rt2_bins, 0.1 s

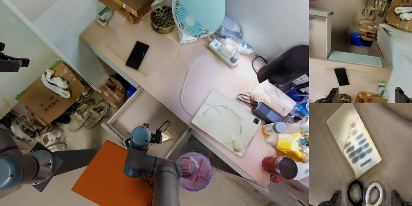R 380 -31 -106, 0 0 -100, -91 -42 0, 78. L 374 374 427, 47 1 -88, -2 100 1, 88. Camera 384 -91 874, 19 13 -97, 55 -84 0

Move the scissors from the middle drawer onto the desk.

0 128 128 127 128 128 127 29 128 128 128 128 128 128 0
